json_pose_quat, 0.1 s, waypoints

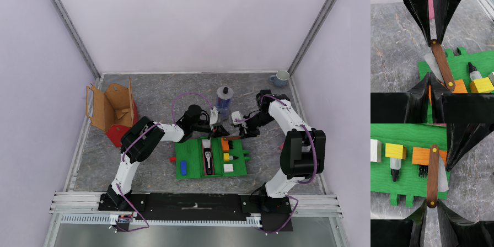R 275 -219 107, -11 61 -78, 99 15 -2, 15. L 291 -160 95, -12 -99 -12, -99 13 0, 0. Camera -153 -5 970, 50 4 -87, 2 -100 -4
{"right": {"position": [0.275, -0.219, 0.107], "rotation": [0.255, -0.617, -0.715, -0.209], "gripper": 0.015}, "left": {"position": [0.291, -0.160, 0.095], "rotation": [0.497, 0.494, -0.562, 0.440], "gripper": 0.000}}

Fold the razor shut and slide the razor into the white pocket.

{"right": {"position": [0.275, -0.218, 0.107], "rotation": [0.253, -0.620, -0.712, -0.212], "gripper": 0.000}, "left": {"position": [0.280, -0.167, 0.090], "rotation": [0.491, 0.509, -0.557, 0.435]}}
